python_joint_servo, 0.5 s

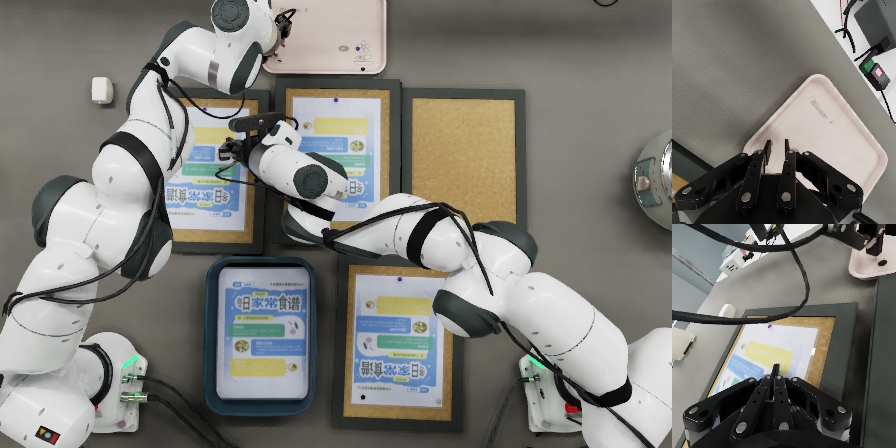R joints 50 78 6 -52 -21 175 58, 518 247 28, 39 59 -70, 31 -81 -50, 0. L joints -30 64 6 -60 -8 140 -69, 751 137 34, 24 -12 -96, 68 -69 26, 26. Camera 209 -1 1267, 9 0 -100, 0 -100 0
right.servo_j([0.877, 1.364, 0.111, -0.903, -0.361, 3.048, 1.021])
right.gripper.move(0.000)
left.servo_j([-0.529, 1.118, 0.096, -1.051, -0.132, 2.436, -1.205])
left.gripper.move(0.026)

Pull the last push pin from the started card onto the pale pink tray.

right.servo_j([0.879, 1.389, 0.112, -0.878, -0.360, 3.041, 1.016])
left.servo_j([-0.529, 1.108, 0.095, -1.065, -0.132, 2.439, -1.205])
